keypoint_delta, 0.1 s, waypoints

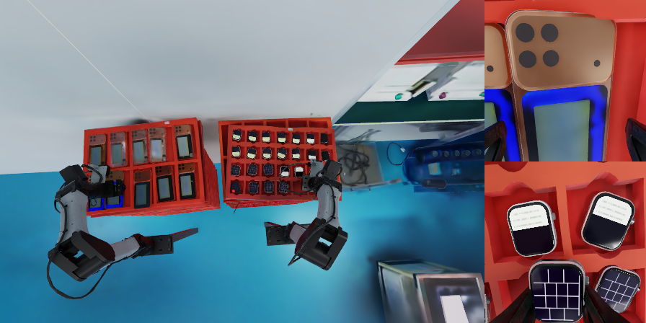R 290 1043 145, -9 97 22, 99 10 -8, 41. L -565 997 110, -2 99 17, 99 0 12, 98. Camera 1063, 0 97 22, 100 0 0

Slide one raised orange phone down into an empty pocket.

R480496477510500502490496510 L500500500479499499520499504
